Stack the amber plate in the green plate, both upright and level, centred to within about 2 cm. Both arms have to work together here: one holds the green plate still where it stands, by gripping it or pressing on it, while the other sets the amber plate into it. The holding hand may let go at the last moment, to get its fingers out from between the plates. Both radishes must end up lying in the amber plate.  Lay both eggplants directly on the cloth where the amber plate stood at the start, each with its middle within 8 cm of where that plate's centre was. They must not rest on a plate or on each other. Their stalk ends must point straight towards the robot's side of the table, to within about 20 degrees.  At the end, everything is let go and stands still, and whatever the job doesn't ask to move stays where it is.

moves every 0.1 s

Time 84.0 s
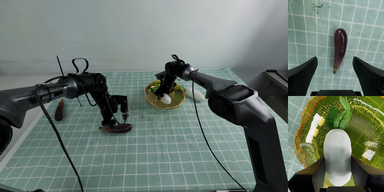C545 R522624364488598516583501556047 L460615317506600500515499401081

R500507501 L502503497
R500507500 L502503497
R500507500 L502503497
R500506500 L502502497
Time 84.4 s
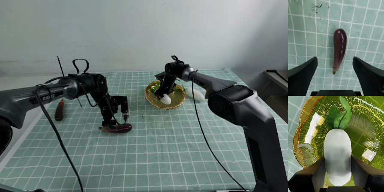C545 R522625364488598516582500557047 L461615317506600499515498401081

R500503500 L501501498
hold
hold
hold
hold
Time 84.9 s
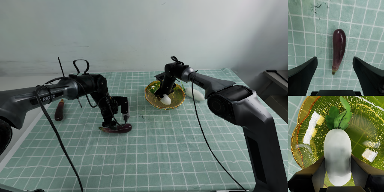C545 R522626364489598516582500557047 L461616317506600499515498401081

R500499500500500500524 L501501500
R500499500500500500524 L501502499
R500495500500500500519 L502505498
R500491499501500500500 L502507497
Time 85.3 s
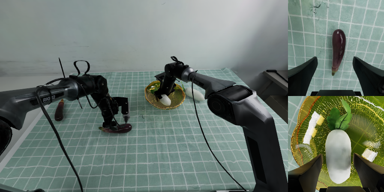C545 R522626364489598516582500557070 L461617316507600499515498401081

R504477498503500501500 L503509497
R508463497504500502500 L503511497
R507465498504500502500 L503509498
R518469501503500502500 L502511498
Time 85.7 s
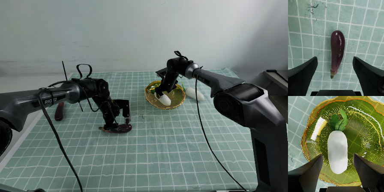C545 R523619364487597520582499557070 L462619315507600500515499401081

R530474502502500501500 L502514498
R533478502 L502515498
R536483504 L502516498
R538488504 L502516498
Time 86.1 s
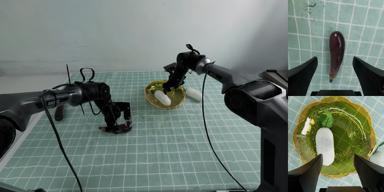C545 R532613366488597522583497556070 L463622315507600501515500401081

R541491504 L502517498
R530492502 L502514498
R530493503501499501500 L501513499
R533493504 L501513499
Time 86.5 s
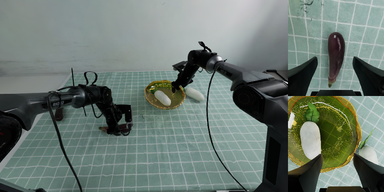C545 R546612368488597522583498556070 L464626314507600501515500401081

R538493506 L501515499
R529493506 L501512499
R530494506 L500511499
R533496507502500501500 L500511499
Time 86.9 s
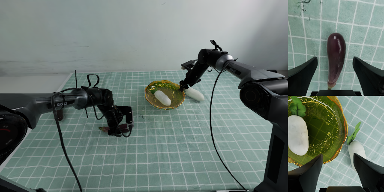C545 R556612370488597522583497556070 L464628314507600501515500401081

R537497508 L500512499
R529497507 L500510499
R525500507 L500508499
R521504506 L500507499
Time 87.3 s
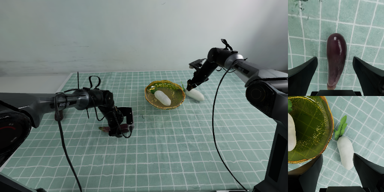C545 R567612372489597523583496556070 L464630315507600501516500401081

R520505506 L499507498
R519505506 L499507498
R516503507 L499507498
R512501506 L500507499
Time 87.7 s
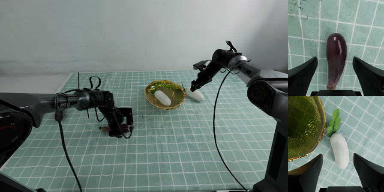C545 R573614373488597522583497556070 L464631314507600501516500401081

R507499505 L500506499
R506499504 L499506499
R506500505 L499505499
R507501505 L499505498
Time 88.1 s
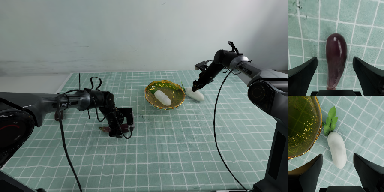C545 R576615373488597523583497556070 L464632314507600500516499401081

R508501505 L499504499
R507501505 L500503499
R505499504
R502498504
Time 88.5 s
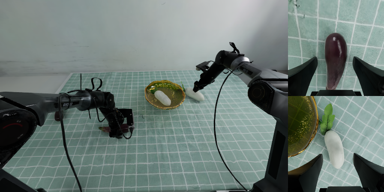C545 R578616374488597522583497556070 L464632314507600500516498401081

R501498504
R500497504
R500497503
R500497503
